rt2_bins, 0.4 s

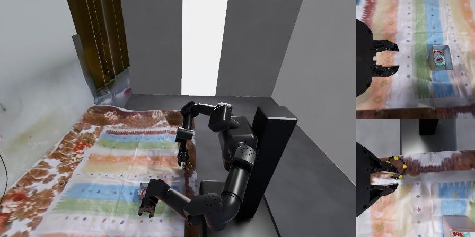R 301 -165 70, -1 0 -100, 100 -1 -1, 7. L 506 309 163, 24 -14 -96, -97 -1 -24, 16. Camera 283 825 1173, 5 -84 -54, -100 -6 0

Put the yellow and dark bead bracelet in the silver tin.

0 181 178 160 141 113 131 255 128 128 128 128 128 128 202
